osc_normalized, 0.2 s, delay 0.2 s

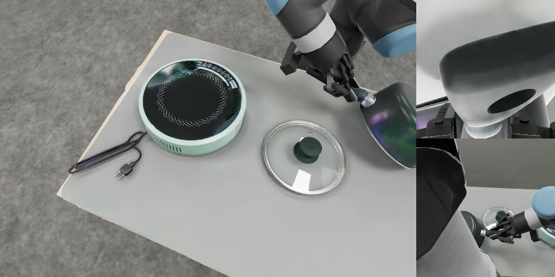R 254 158 114, -31 70 -65, -91 -41 0, 27. Camera 740 207 562, -31 -34 -89, -75 66 0

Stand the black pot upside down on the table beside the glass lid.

[0.018, -0.038, -0.114, 0.020, 0.017, -0.002, 1.00]
